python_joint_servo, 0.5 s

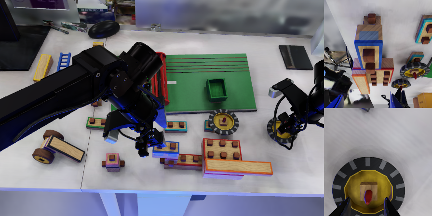R joints -10 115 92 -56 -9 -44, 421 -343 53, 17 12 -98, 59 -81 1, 33. L joints -37 104 95 -59 22 -133, 301 -2 155, 1 -50 -87, 100 3 -1, 46. Camera -10 8 700, 57 0 -82, 7 -100 5
right.servo_j([-0.167, 2.004, 1.597, -0.972, -0.150, -0.772])
right.gripper.move(0.033)
left.servo_j([-0.651, 1.819, 1.660, -1.031, 0.383, -2.316])
left.gripper.move(0.046)

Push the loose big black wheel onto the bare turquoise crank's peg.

right.servo_j([-0.162, 2.033, 1.561, -0.913, -0.147, -0.762])
right.gripper.move(0.034)
